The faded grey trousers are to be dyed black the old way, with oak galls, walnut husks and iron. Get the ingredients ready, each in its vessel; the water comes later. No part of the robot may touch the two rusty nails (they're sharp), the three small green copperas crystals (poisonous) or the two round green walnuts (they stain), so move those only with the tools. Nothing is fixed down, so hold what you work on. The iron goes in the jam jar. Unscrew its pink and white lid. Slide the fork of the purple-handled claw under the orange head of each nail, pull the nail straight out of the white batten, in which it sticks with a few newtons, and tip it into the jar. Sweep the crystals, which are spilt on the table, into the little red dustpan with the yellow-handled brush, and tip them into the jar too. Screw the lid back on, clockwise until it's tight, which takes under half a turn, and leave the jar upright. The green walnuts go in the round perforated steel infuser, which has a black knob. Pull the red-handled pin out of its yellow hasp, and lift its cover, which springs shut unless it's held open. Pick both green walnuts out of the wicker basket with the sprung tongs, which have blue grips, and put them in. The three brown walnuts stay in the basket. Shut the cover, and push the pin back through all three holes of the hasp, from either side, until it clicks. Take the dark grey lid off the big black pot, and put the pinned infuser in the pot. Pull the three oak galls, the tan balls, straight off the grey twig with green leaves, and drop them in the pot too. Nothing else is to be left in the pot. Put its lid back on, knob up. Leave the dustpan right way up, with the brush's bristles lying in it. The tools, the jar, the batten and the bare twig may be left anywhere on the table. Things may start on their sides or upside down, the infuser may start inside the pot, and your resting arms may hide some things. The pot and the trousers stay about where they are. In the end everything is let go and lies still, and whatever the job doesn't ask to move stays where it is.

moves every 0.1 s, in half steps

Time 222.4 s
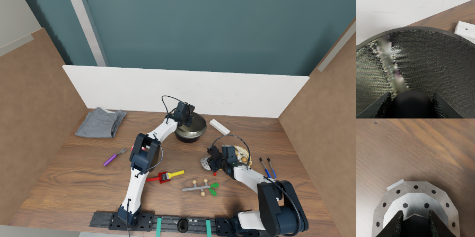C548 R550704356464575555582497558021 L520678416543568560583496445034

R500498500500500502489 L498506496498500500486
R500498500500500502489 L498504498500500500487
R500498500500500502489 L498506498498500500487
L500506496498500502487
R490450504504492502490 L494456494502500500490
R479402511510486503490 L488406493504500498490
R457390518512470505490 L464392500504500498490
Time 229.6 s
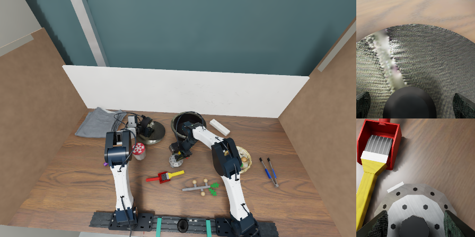C548 R497703356440573468451498587047 L452710418543569558583494445070

R506504500 L500486502
R506504502 L500486500
R506504502 L500488498
R521472511504504498500 L492454490506500502500
R535442522508506500500 L483422483510500501500
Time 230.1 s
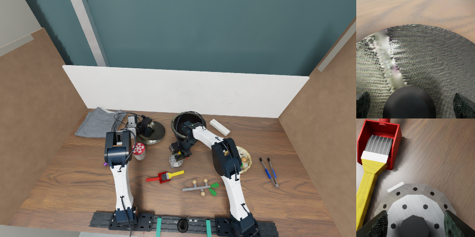C548 R497702356440574468452499588047 L452709417543569558583494445070

R543414526508504500500 L481380477512502501500
R548394532512502501500 L477352475514506503500
R549386520514504503500 L511352471514522505500
R550386499512504503500 L545362470516538509500
R561426479508508502500 L555394475519544511500
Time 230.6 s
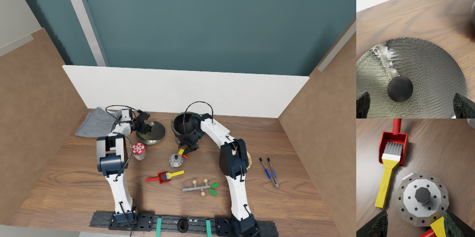C548 R506684358439574470455499589047 L452689409547570554579494439070

R569464471508510500500 L551420477521544511500
R576498458502512498500 L549444476517542511500
R580510456498512496500 L543458472515540511500
R584508454498512496500 L541456474517538511500
R584500456502514498500 L541454476517538511500
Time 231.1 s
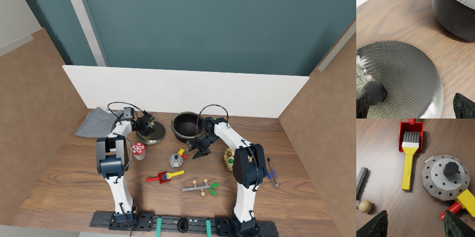C548 R521683350437574476463500593047 L459687402554572543564498423070

R572520462504512500500 L545456474517540511500
R560544467504508498500 L547462472515544511500
R545554470500506498500 L541464476514540509500
R523540479498502498500 L543474474514544509496
R506520492498498498500 L548490466510546509500
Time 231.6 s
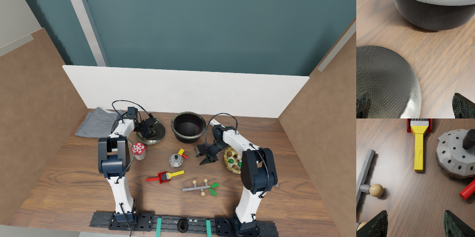C548 R530690346436574480469498595047 L467687394558576528544499410068

R500506496 L552492459509552514500
R500506498 L552492457509554516500
R502506500 L548490462511554515500
R504506500 L546496460511554515500
R504506500 L544500460511554515500
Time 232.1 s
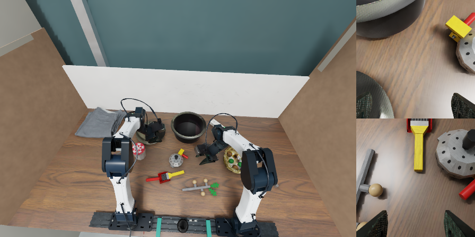C548 R530690346436574480468498595047 L477686382558581508514500401067

R502506500 L544504460509554516500
R502506500 L544504458507554516500
R502506498 L544504458507554516500
R502506500 L542508456505552512500
R502504498 L540512454500548508500
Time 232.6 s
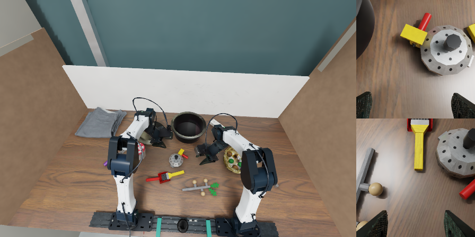C548 R530691346436574480468498595047 L488686371551585489481499402067

R500504498 L525512471500532504500
L525508477502532504500
L525502475502532506500
L529502473502534508500
L521502485504526506500
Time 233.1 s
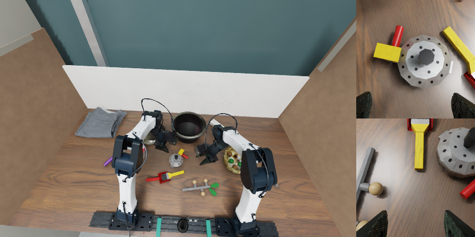C548 R530691346436574480468498595047 L493687364546586479462497407067

L515504489504522506500
L511504489502518506500
L515504487500518504500
L515504489500518504500
L513504489500518504500
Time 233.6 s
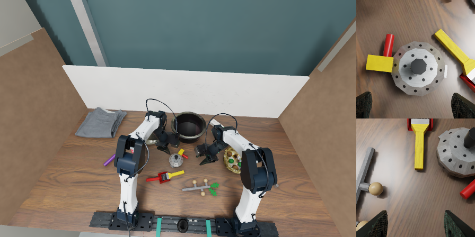C548 R530691346436574480468498595047 L496687361541587474454496411067

L513502489500518504500
L513502489502516504500
L510502494502514504500
L506502498502510504500
L502502502500506502500
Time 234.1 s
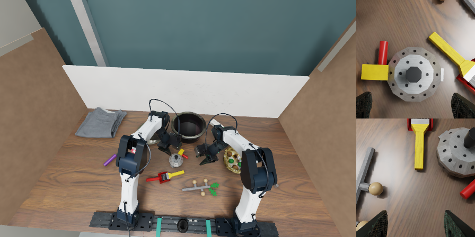C548 R530691346436574480468498595047 L498687359538588472448496415067

hold
hold
hold
hold
hold
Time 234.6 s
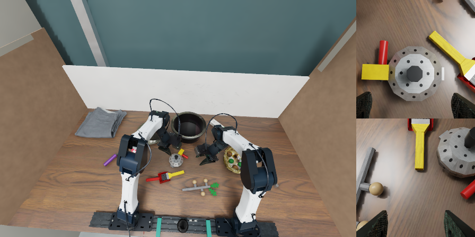C548 R530691346436574480468499595047 L498687359538588472447495415067

hold
hold
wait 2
L503528490498500502500
L509554482496502502500
L507552476492500504500
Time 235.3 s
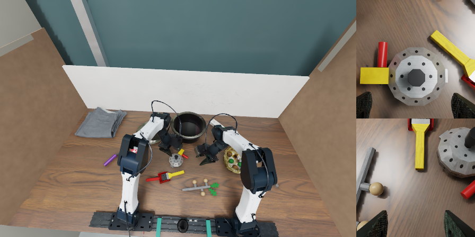C548 R530691346436574480468499595047 L499691358537588471445496417067

L505554474490500504500
L505554480494498502500
L503548480494498502500
L503544478492498504500
L505538482494496502500
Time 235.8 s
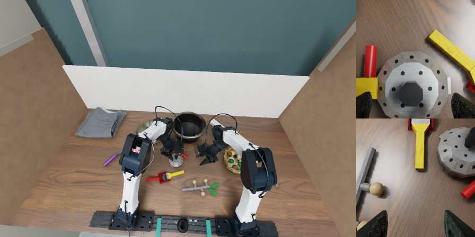C548 R530691346436574480468499595047 L501699357536588470444495418067

L503532482494496502500
L499532480492496502500
L499530484492496502500
L501530484492496502500
L501528484494496502500
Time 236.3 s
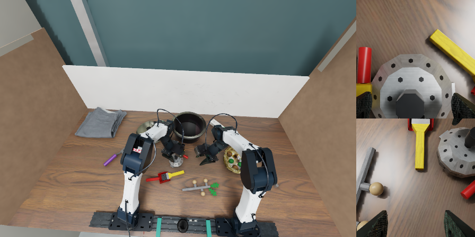C548 R530691346436574480468499595047 L502703356536588470443495418067

L501514490496498500500
L502502496500500500500
hold
hold
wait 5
L498502496
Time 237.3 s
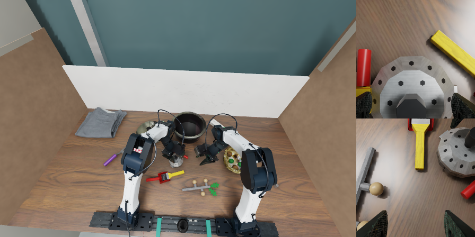C548 R530691346436574480468499595047 L503703356536589470443495418067

L498502496
L498500496
hold
hold
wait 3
L500498500500500498460
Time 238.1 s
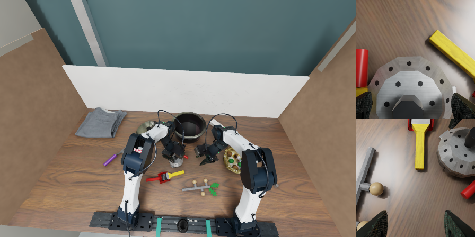C548 R530691346436574480468499595047 L503704355535588470443494418056

L500498500500500498460
L500498502500500498465
L500496502500500498482
L500496502500500498490
L500498502500500500490
L502498502500500500490
R492500506498516506500 L498506500
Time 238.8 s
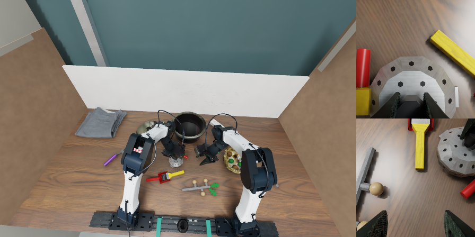C548 R530691346436574480468498595047 L503704355536589470443495418020

R485500511495532512500 L494516498500498498490
R479498511491544516494 L494516496
R477486513493552516494 L496514492
R475478511495552516493 L496516492
R472480505491550514500 L496516492
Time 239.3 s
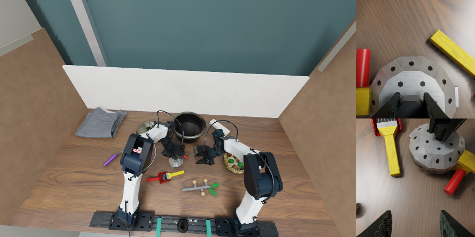C548 R527696351428569501495493600039 L503704355536589471443496418020

R478488507489550513495 L496516492
R484496509488552509500 L496516492
R489498515488554509495 L496516492
R493498516490554508500 L496516492
R497494512490542504500 L496516492
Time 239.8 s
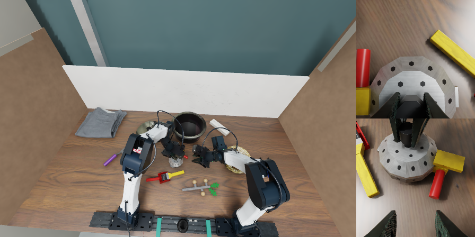C548 R524699354426564522525495597033 L503704355536588471444496418020

R501494510490540504500 L496516492
R499490518496538504500 L496516492
R499490518498538506500 L498516492
R501488514498530504500 L496516492
R501488516500530506500 L498516492
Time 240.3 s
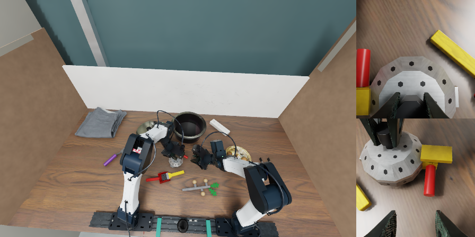C548 R524701356430562535544499590033 L503704355537588471444496417020

R497484522506532510500 L496516492
R497484518506528508500 L496516492
R501486512500522504500 L496516492
R502482510502514502500 L496516492
R503478512506508502500 L498516492
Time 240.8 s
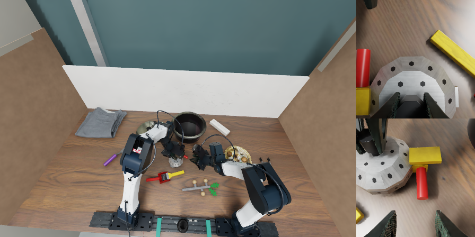C548 R524702358433560543554500584033 L503704355537588471444496417020

R501476510506506502500 L498516492
R501476510508504502500 L496516492
R500478508506504500500 L496516492
R500488504 L498516492
R500496502 L496516492
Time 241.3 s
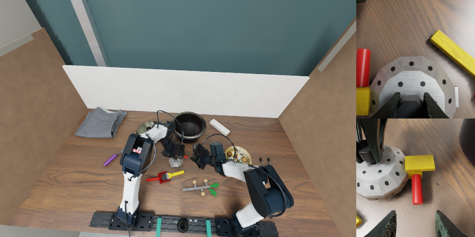C548 R524699359433558546556498583033 L503704355537588471444496417020

L498516492
L498516492
R485520515500496500500 L496518492
R470538532500492500500 L496522490
R473538529498492500500 L496522490
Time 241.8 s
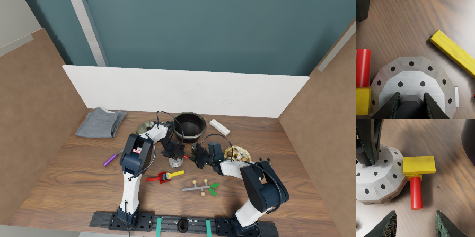C548 R522703361433559545555498583033 L503704355537588471444497417020

R473542527498492500500 L496522490
R469534530502492502500 L496522490494500504490
R471530525502492502500 L496522490494500504490
R475532517 L496522490494500504490
R479528519 L496522492494500504490
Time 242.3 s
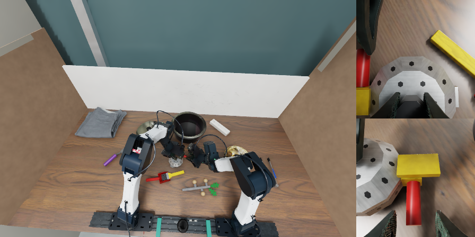C548 R518709364432559543553498585033 L503704355537588472444497417020

R481524517 L496522492494500504490
R485524515 L496522492494500504490
R485522515 L496522492494500504490
R485522515 L496522492494500504490
R487522513 L496522492
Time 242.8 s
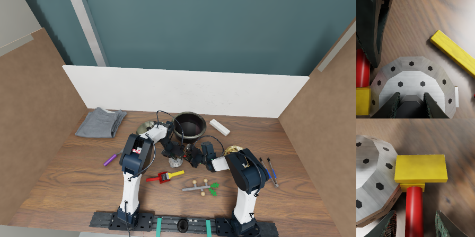C548 R515713365431559542551498586033 L503704355537588472444497417020

R492512508 L496522492
R496502504 L496522492
R498498502 L494522492
R498498502 L494522492
R498498502 L496522492
R498498504 L496522490
R498498502 L496522492
R498498502 L494522492
R498498502 L494522492
R498498502 L496522492
R498498504 L496522490
R498498504 L496522492
R498498504 L494522492
R498498504 L494522492
R498498504 L496522490
L496522490
L496522490
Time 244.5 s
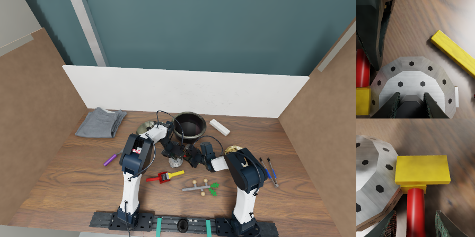C548 R514713366431559542552499586033 L503704355537588472444497417020

L494522492
R500500500500500500495 L494522492
R500502500500500500495 L496522490
R500502500500500500495 L496522490
R500502500500500500495 L496522490494502502490
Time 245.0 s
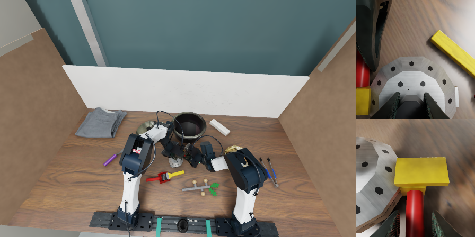C548 R514713366431559543552498586026 L503704355537588472444497417020

R500502498500500500495 L494522492
R500502498500500500495 L496522490494502504490
R502504498500500500495 L496522490
R502504498500500500495 L496522490
R502504496498500498495 L494522492
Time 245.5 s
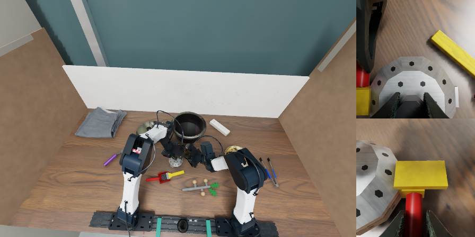C548 R514712366431558543551498586017 L503704355537588472444497417020

R502506496498500498495 L494522492
R502506496498500498495 L496522492
R504506496498500498495 L496522492
R504506498498500498495 L496522492
R504504498498500498495 L494522492
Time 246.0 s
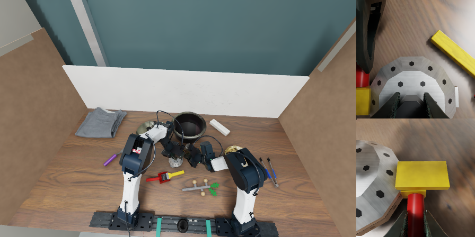C548 R514712366431558543551498586014 L503704355537588472444497417020

R504504498498500500508 L494522492
R518498491500500500500 L496522492
R531492482502498502500 L496522492
R535492476 L494522492
R535492476 L494522492
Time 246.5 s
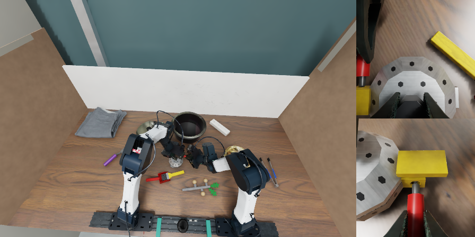C548 R517713364431558543551498586014 L503704355538588471444497417020

R531490478 L494522492
R531490476 L494522494
R523490483504496502500 L492522494
R519486485506496502500 L492522494
R515478487508494504500 L494522494
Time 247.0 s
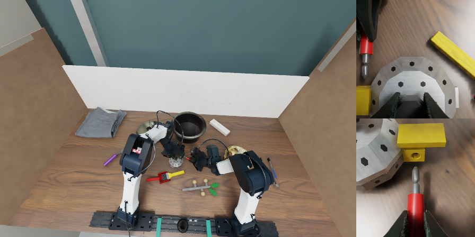C548 R522714361432560542552499586014 L503704355538588471444497417020

R517478487508494504500 L494522494
R515478487506494506500 L494522494
R509480490506494506500 L494522494
R502484496504496504500 L492522494
R494488502504498502500 L492522494
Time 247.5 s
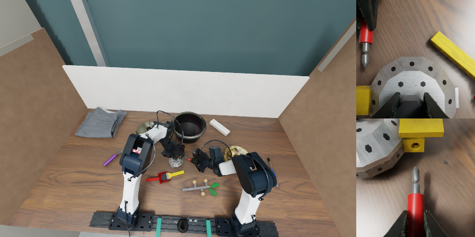C548 R525714359431559542551499586014 L503704355538588471444497417020

R492490506504500502500 L494522494
R494490508 L494522494
R496490508 L494522494
R496490508 L492522494
R496488508 L492522494
R496490508 L494522494
R494490508 L494522494
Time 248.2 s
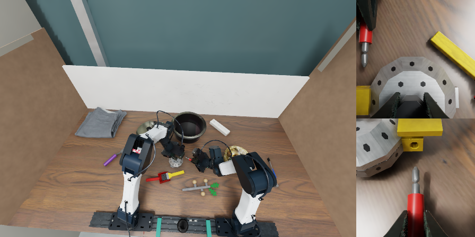C548 R525714360432559542552499585014 L503704355538588471444497417020

R496490506 L494522494
R496492504 L492522494
R496494504 L492522494
R496494504 L494522494
R496494502 L494522492
R498496502 L494522494
R498496500 L492522494
R498496500 L492522494
L494522494
L494522494
L494522494
L492522494
R504486504498504500490 L492522494
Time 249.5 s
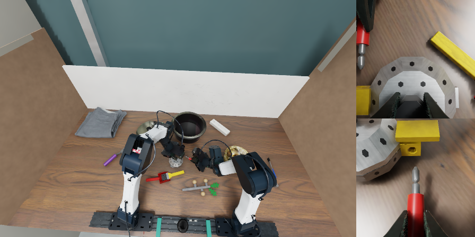C548 R525713360431559543552498585014 L503704355538588471444497417020

R508476508498508498490 L494522494
R525472519498520498490 L494522494
R542476532502530498490 L494522494
R566488539500542496490 L492522494
R586496544498552496490 L492522494
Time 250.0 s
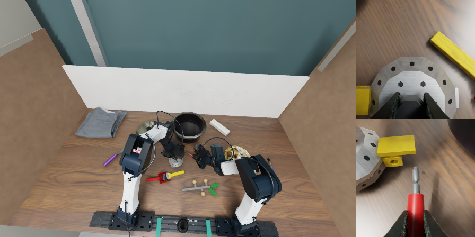C548 R529708365437558552562498578013 L503704355538588471444497417020

R598500543498558496490 L494522494
R600506535496560496490 L494522494
R600510529494558498490 L494522494
R599508527494558498490 L492522494
R579524514492544498490 L492522494
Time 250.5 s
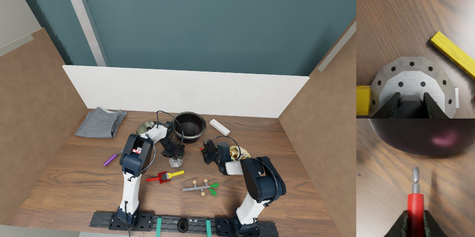C548 R545706374456557570584497555013 L503704355538588471444497417020

R554540499488530499490 L492522494
R533560488488518497490 L494522494
R527576483488510497490 L494522492
R525578479486508497490 L494522494
R519568475486504497490 L492522494
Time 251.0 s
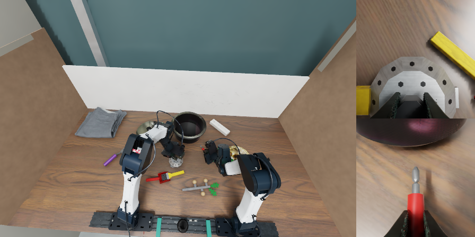C548 R548711375460556572587498549013 L503704355538588471444497417020

R515556477490502497490 L492522494
R515552479490502497490 L494522494
R515554477490502497490 L494522494
R515548477490504497490 L494522494
R515532479492504496490 L492522494
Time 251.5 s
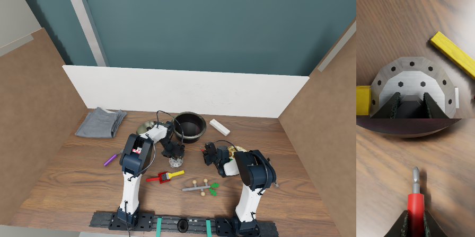C548 R548715375460556573587498549013 L503704355538588471444497417020

R515516481494504496490 L492522494
R515514483494502496490 L492522494
R515514483494502496490 L494522494
R515514483494504496490 L494522494
R515514485496504496490 L494522494
R515514485496504496490 L492522494
R513510489 L492522494
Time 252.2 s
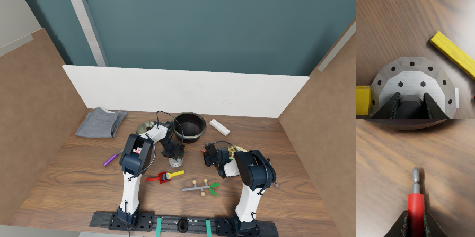C548 R548716374461557572587499549013 L503704355538588471444497417020

R512506493 L494522494
R510506496 L494522494
R506506498 L492522494
R504504498 L492522494
R504504498 L494522494
R504504498 L494522492
R502504498 L492522494
R502504498 L492522494
R502504498 L492522494
R502504498 L494522494
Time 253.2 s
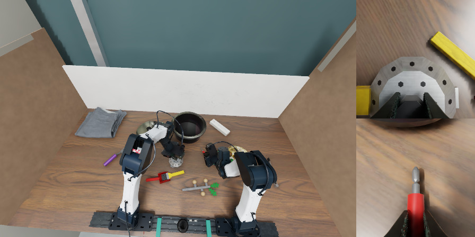C548 R549716373461558572587498549013 L503704355538588471444497417020

R502504498 L494522494
R502504498 L494522494
R502504498 L492522494
R502504500 L492522494
R502504500 L492522494
R500504500 L494522494
L494522494
L492522494
L492522494
R500504500498500500515 L494522494
R500504500498500500515 L494522494
R500502500498500500512 L492522494
R494498502 L492522494
